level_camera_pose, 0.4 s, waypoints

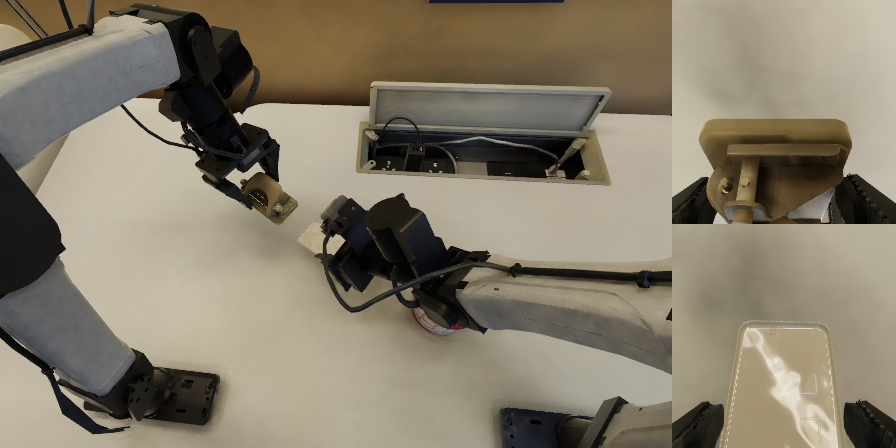R -30 516 208, -67 59 44, 58 6 81, 54. L -150 451 283, 26 94 -23, 63 2 77, 51. Camera 566, -5 90 43, 100 5 0
R492629302433559544558506581054 L463613321526594477563502577051

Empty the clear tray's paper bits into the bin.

R485625307432552552561501580014 L463613321525594477563502577010
